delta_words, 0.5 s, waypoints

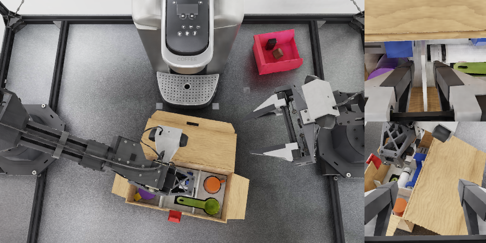R 128 558 128, -89 44 -14, -13 6 99, 61. L -64 754 47, 0 100 1, 98 0 -19, 19. Camera 815, -2 96 27, 100 2 0

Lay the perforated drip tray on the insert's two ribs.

R left 11 down 59 away 52 tipaway 32 ccw 11 tipright 10 open 1 L right 2 up 75 cw 10 open 1
